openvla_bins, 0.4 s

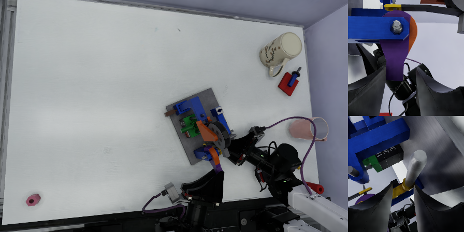R 162 104 700, -80 -50 32, 0 54 84, 29. L 125 172 611, 22 -96 15, 19 -10 -98, 41. Camera 700, 23 -12 -97

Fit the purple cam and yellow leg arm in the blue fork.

130 127 128 128 128 129 98 128 130 128 127 127 127 134
